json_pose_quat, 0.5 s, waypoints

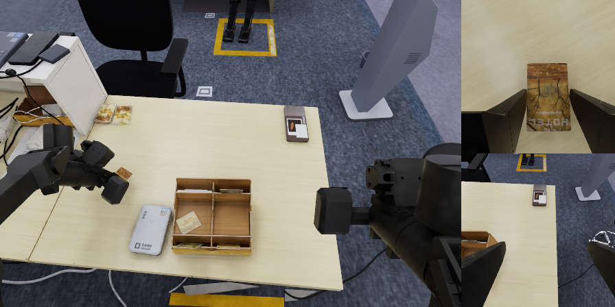R 355 -250 304, 76 -1 -65, 0 -100 1, 86. L 513 288 56, 42 -26 -87, -53 -85 0, 43. Camera 156 -41 696, 57 1 -82, 2 -100 0
{"right": {"position": [0.355, -0.250, 0.304], "rotation": [0.003, 0.908, -0.001, 0.419], "gripper": 0.086}, "left": {"position": [0.513, 0.288, 0.056], "rotation": [0.070, 0.929, -0.268, 0.247], "gripper": 0.043}}

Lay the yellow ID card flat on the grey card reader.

{"left": {"position": [0.439, 0.207, 0.059], "rotation": [0.070, 0.931, -0.267, 0.241], "gripper": 0.037}}
